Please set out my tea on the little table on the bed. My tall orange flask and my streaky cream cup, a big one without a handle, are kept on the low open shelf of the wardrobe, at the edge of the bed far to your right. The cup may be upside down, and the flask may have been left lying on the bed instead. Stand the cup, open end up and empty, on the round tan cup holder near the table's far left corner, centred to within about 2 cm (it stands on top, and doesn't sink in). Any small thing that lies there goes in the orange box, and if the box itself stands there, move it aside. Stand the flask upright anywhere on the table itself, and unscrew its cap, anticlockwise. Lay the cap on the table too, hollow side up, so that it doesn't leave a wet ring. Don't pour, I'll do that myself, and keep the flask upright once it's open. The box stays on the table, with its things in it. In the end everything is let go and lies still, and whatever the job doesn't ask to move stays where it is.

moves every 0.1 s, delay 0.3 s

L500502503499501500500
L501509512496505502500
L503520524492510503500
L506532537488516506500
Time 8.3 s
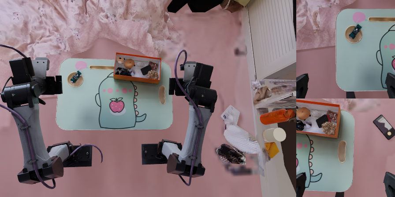C575 R566715320496589545600502505090 L431716318501590544600497502090

L510541546487521508500
L513548551487525509500
L515554551487527509500
L517559548488528509500
L518559542489528509500
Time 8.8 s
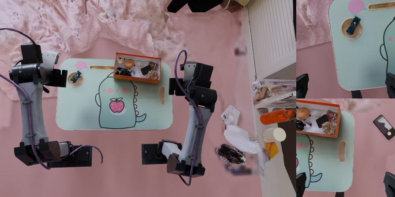C575 R566715320496589545600502505090 L434730328505597525599498488090

L517555533490526507500
L514544526493522506500
L508528518496516504500
L504510512500510503500
L501499509502506502500
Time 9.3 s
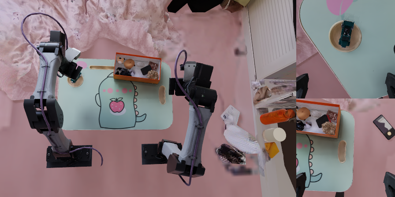C575 R566715320496589545600502505090 L441757342503600501590498456090

L500495507502504501500
L501496505502503501500
L501496504
L501497503
L501497503
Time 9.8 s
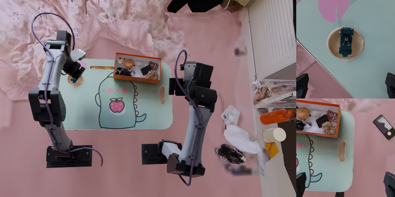C575 R566715320496589545600502505090 L442762345500600499585499447090

L501498502
hold
hold
hold
hold
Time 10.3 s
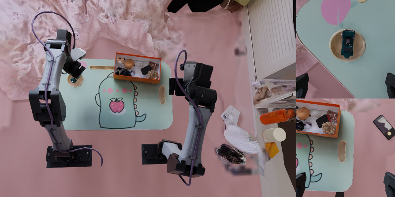C575 R566715320496589545600502505090 L442761346500600500584500446090

L500504499499500500483
L501508499499500500483
L501517500499501500482
L502526500498501500491
L502537498498501500495
L502543498
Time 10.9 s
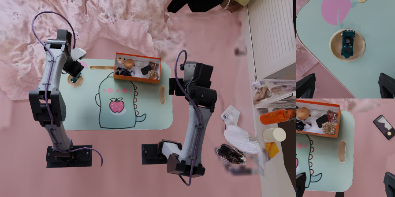C575 R566715320496589545600502505090 L442762346500600501584501446072

L502542499499501499500
L501536502
L501527503
L500523502
L500520501
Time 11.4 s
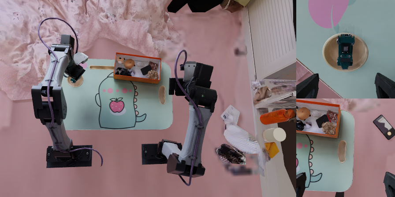C575 R566715320496589545600502505090 L443773345500600498583499445065

L500520499
L500519497
L500518496
L500517496
L500517496
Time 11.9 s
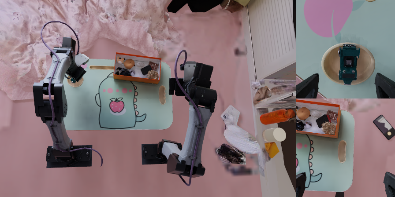C575 R566715320496589545600502505090 L443780347500600500583500444065

L500515495
L500514494
L500513494
L500511495
L500510494
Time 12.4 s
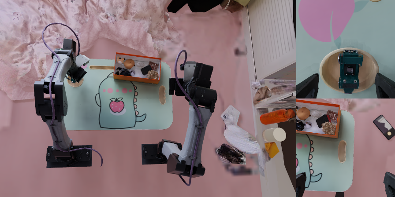C575 R566715320496589545600502505090 L443783347500600501583501444065

L500509494
L500508494
L500509493497500500460
L500508494497500500460
L500505496498500500460
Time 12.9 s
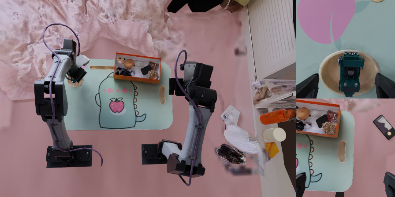C575 R566715320496589545600502505090 L443784347500600501583501444065

L500502498499500500473
L500502498499500500474
L500502498499500500474
L500502498499500500474
L500502498
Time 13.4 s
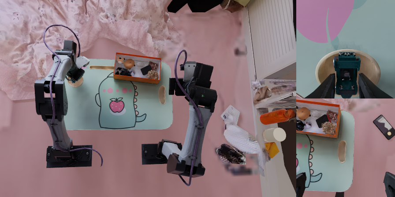C575 R566715320496589545600502505090 L443786346500600499583500444026

L500502498
L500502498
L500502498
L500502498
L500502498
L500502498
L500502498
L500502498
L500502498
L500502498
L500502498
L500502498
L500499498
L500495498
L501487498
L501479499
L510468501500497500490
L519458502501495499490
L531453509504492499490
L538453511506489498490
L537455510506487497490
L538457510506486497490
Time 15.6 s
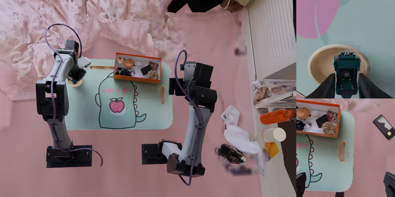C575 R566715320496589545600502505090 L446783345499600495583498444026

L540458511506484496490
L543460512507484496490
L533468510505486496490
L533472508504486496490
L534474509503485496490
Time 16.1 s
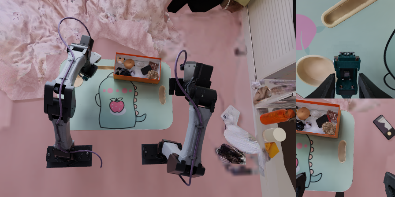C575 R566715320496589545600502505090 L462773347500600497588499453026

L540471511504484496490
L533472510505487496490
L535472508505487495490
L535472507505485495490
L541470510506484495490
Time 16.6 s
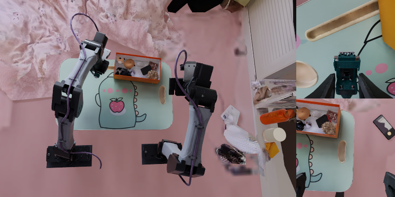C575 R566715320496589545600502505090 L476768350502600500593498464026

L533473509505486495490
L535474508506486495490
L535476508506485495490
L542476510507483494490
L533477509507486495490
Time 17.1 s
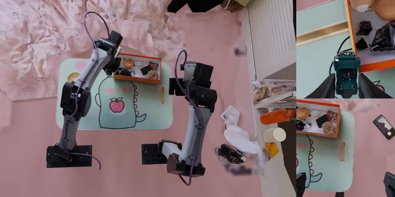C575 R566715320496589545600502505090 L490764352504600503597497475026

L534479508507486495490
L534482509507485495490
L541483512509483494490
L531483510508486495490
L531486508509486496490
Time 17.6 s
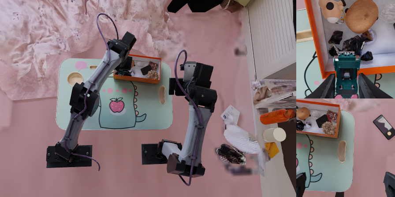C575 R566715320496589545600502505090 L505763354507599507599493489026

L532488510510485496490
L528487513510486496490
L524492512510488496490
L519494510509489496490
L510497511508491497490
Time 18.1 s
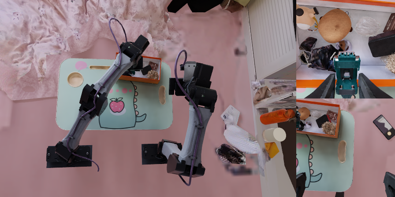C575 R566715320496589545600502505090 L518765355508599513600491500026

L507499513508493496490
L504504514508495496490
L504502514508496496490
L507488516510496494490
L508479517511497493490
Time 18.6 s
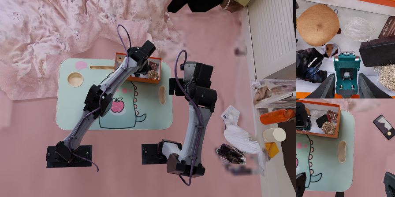C575 R566715320496589545600502505090 L523774354506599513599493507026

L508478517511497493490
L507476515510497494490
L506475513508497494490
L505477512508497495490
L505480511508497495490
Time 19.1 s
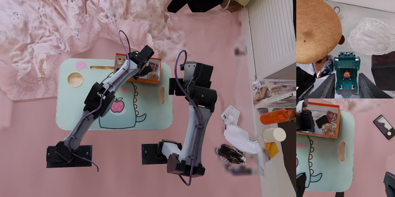C575 R566715320496589545600502505090 L523784355505599515599493508026

L505483511507497495490
L505483511506497496490
L505484510506497496490
L505486510506497496490
L505486510506497496490
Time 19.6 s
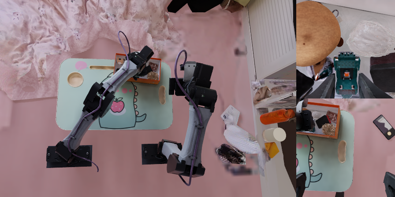C575 R566715320496589545600502505090 L523784355507598517599492508026

L505486510505497496490
L505486510505497496490
L505486510505497496490
L505486510505497496490
L505486510505497496490
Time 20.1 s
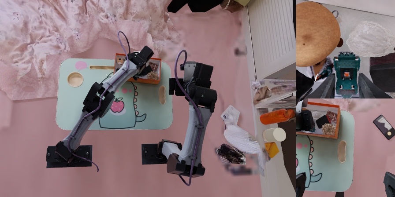C575 R566715320496589545600502505090 L523784355507598517599492508026

L505486509505498497490
L505486509505498497490
L503487507504499498490
L501488504503500499490
L499489503
L499489502
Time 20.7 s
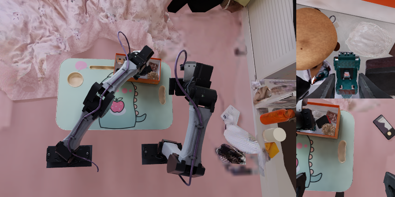C575 R566715320496589545600502505090 L524783357509598520599489510026

L499489502
L500490501
L500493501
L500496500
hold
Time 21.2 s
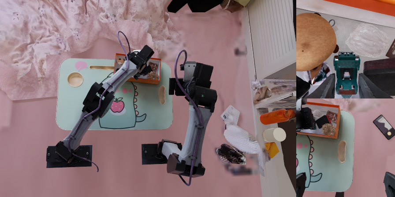C575 R566715320496589545600502505090 L524782357509597521599489510026

hold
hold
hold
hold
hold
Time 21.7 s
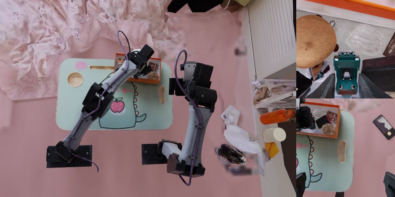C575 R566715320496589545600502505090 L524780358509597522599488510026

hold
hold
L500502500500500500514
L500502500500500500510
L500502500500500500509
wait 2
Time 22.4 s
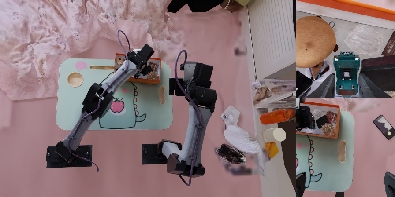C575 R566715320496589545600502505090 L524780358509597522599488510037

hold
L500499500
L500495500
L500488499
L500480499
L499471499499500500511
L497467498499500500511
L495470494498500501524
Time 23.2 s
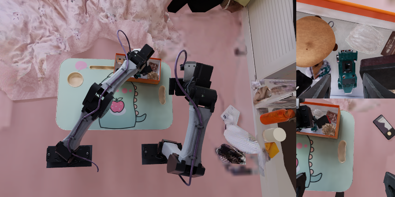C575 R566715320496589545600502505090 L524778358510597523599488510036

L492478488496500503517
L489482485496500503535
L488481485497500502526
L489481486497500502514
L490482487
